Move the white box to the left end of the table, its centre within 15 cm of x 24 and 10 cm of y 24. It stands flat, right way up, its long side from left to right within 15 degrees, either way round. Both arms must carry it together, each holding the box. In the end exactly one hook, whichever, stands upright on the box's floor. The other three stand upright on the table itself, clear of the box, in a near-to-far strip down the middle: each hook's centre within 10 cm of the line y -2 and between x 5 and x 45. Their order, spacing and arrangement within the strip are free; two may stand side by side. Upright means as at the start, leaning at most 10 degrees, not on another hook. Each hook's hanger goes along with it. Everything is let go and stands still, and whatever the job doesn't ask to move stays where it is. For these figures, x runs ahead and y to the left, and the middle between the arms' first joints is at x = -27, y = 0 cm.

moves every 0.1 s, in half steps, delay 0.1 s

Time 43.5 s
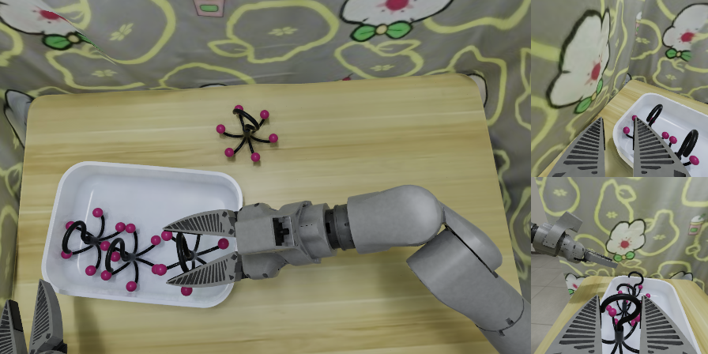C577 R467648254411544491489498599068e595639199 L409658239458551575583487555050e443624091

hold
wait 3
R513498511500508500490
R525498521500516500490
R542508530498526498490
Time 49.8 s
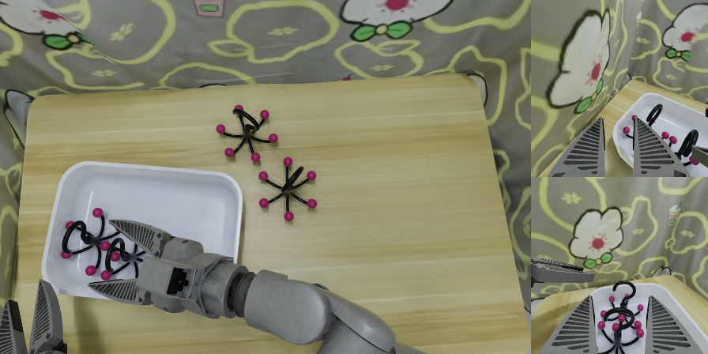C577 R438659256414545523524497597090e575651187 L409658239458551575583487555050e443624091

R478556505
R482544503
R486528501
R492512500500498502460
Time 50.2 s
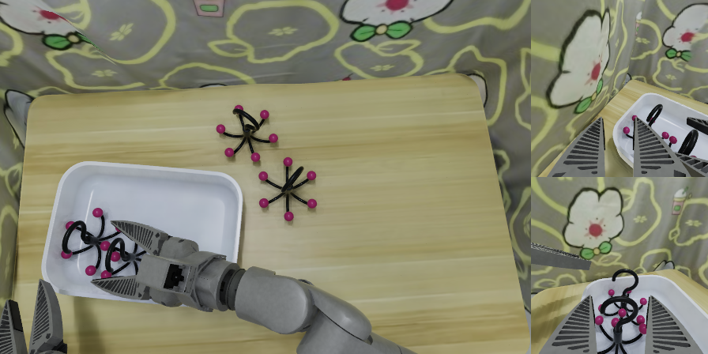C577 R434669257414545523524497597090e575652185 L409658239458551575583487555050e443624091

R496504498500498502460
R498500498500500500460
R498498498500500500460
R498500498500500500460
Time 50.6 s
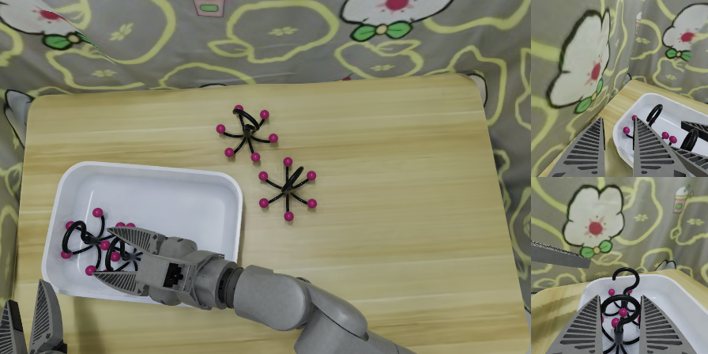C577 R434670257413545523524497597065e575652185 L409658239458551575583487555050e443624091

R498500498500500500460
R510488505
R519476511
R519440511
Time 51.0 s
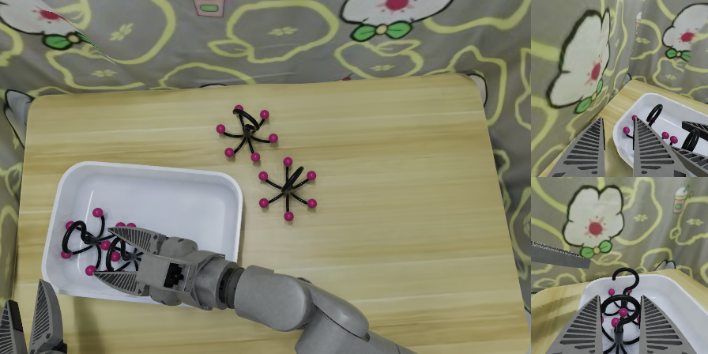C577 R435669257414545523524497597065e575652185 L409658239458551575583487555050e443624091

R514410507
R508392504
R504388502
R500428500
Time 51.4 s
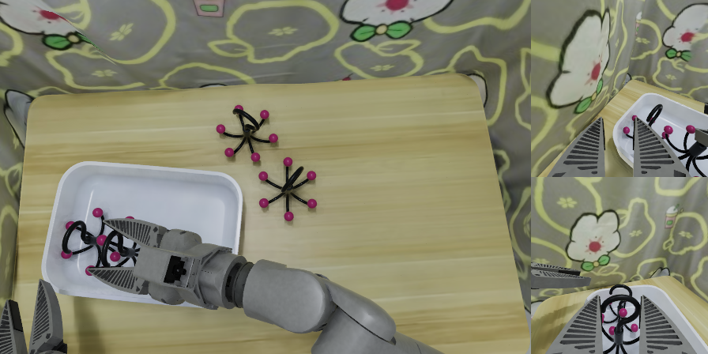C577 R438653259414545522524498597065e573650191 L409658239458551575583487555050e443624091

R498470500
R498492500
R498492502
R500492500
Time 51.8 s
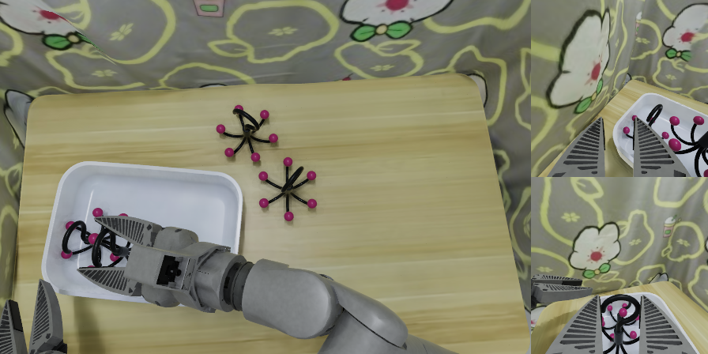C577 R438647259414545523524497597065e571649194 L409658239458551575583487555050e443624091

R500494500
R500496502
hold
hold
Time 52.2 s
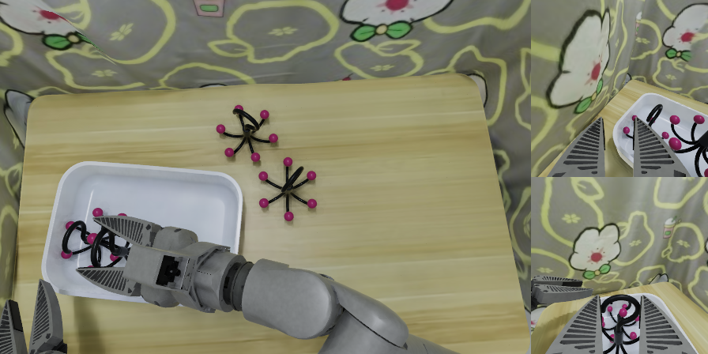C577 R438646259414545522524497597065e571649194 L409658239458551575583487555050e443624091

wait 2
R522500499500502500490
R542500498500506500490
R573508492500510500490
R595510489498512500490
R605516486496514498490
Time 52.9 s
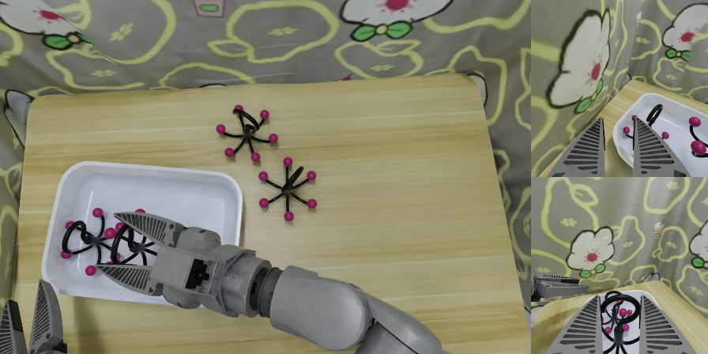C577 R449644261414543528530496595065e577650189 L409658239458551575583487555050e443624091

R605518482496514498490
R605518480496514498490
R605518478498512498490e575486412
R603514478498512500490e573480408
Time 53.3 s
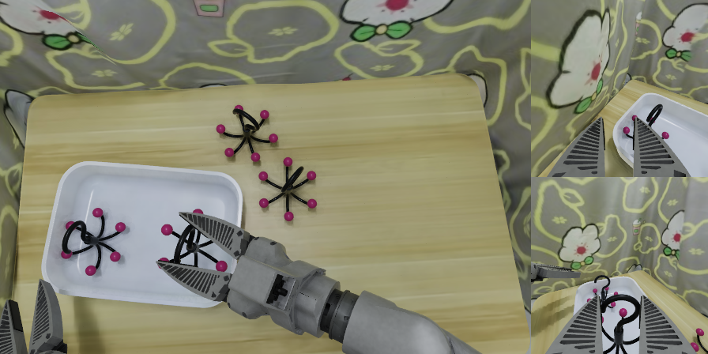C577 R472644261419544538541496591065e589650175 L409658239458551575583487555050e443624091

R603516478496512498490
R600520476496512500490
R597522477496512500490
R589548477494512500490
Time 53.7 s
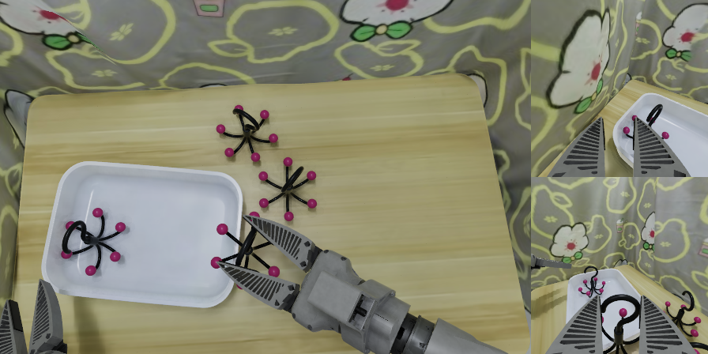C577 R495644261423543547550496586065e601645156 L409658239458551575583487555050e443624091

R581568481496510500490
R549590483496506500490
R519602487
R503588490
